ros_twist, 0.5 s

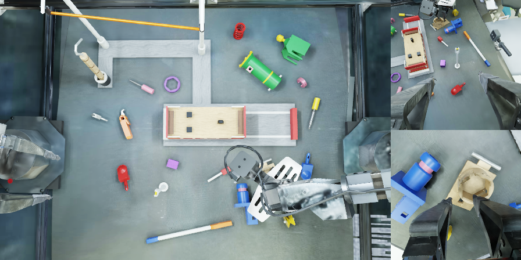R -77 -166 58, 0 -2 -100, 80 -60 1, 26. L -40 266 320, -17 -80 -58, -98 20 0, 58. Camera -3 4 857, 8 2 -100, 1 -100 -2

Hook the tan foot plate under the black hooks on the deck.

right_twist: {linear: {x: -0.002, y: 0.002, z: -0.035}, angular: {x: 0.00, y: 0.00, z: 0.00}}
right_gripper: {position: 0.025}
left_twist: {linear: {x: 0.000, y: 0.000, z: 0.000}, angular: {x: 0.00, y: 0.00, z: 0.00}}
left_gripper: {position: 0.058}
